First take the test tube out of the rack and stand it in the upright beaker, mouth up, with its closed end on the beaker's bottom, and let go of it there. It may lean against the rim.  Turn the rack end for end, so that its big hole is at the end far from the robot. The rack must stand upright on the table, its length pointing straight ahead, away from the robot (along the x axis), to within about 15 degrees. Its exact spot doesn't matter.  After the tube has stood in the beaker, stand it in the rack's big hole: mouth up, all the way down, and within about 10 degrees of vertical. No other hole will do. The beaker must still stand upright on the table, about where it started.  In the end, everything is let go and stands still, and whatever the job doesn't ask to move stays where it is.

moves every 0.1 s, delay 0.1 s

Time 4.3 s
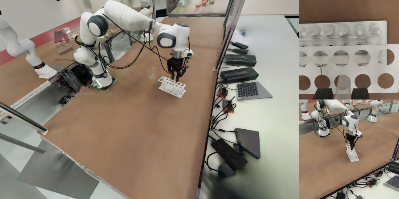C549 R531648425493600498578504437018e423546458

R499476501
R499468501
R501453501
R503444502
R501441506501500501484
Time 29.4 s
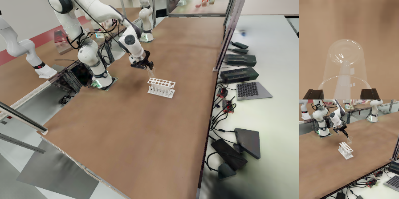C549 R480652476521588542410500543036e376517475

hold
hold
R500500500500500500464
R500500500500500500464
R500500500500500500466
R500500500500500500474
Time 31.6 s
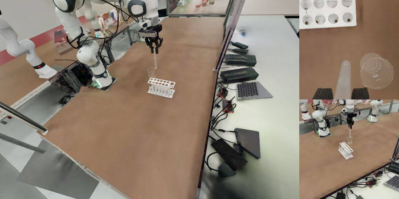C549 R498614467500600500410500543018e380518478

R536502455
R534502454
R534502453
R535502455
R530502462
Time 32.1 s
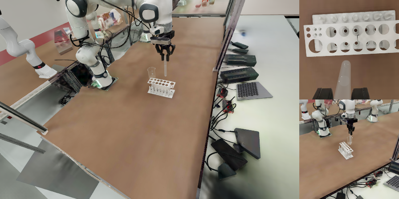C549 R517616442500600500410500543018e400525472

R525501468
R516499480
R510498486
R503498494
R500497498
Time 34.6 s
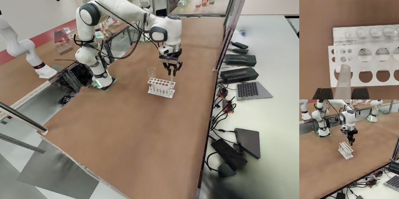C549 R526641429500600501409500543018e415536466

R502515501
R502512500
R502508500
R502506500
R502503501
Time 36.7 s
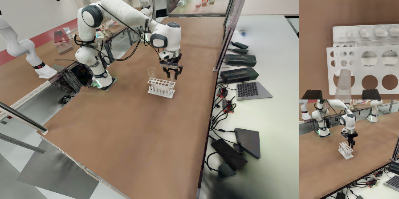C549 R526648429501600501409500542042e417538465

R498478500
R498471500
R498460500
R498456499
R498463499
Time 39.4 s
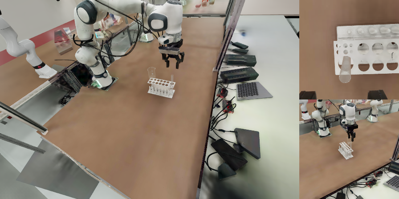C549 R526624429501600501409500542050e412534466

done
